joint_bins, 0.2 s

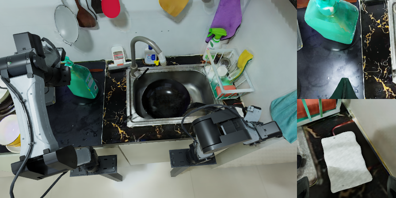R joints -81 77 28 -8 -38 -46, 144 -492 238, 67 -33 -66, -41 -91 4, 87. L joints 12 76 98 -84 5 12, 269 273 491, 48 1 -88, -2 -100 -2, 0. Camera -139 -17 1021, 49 -3 -87, -8 -100 -1

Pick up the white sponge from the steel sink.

127 130 128 131 128 128 224 128 128 128 128 128 128 0
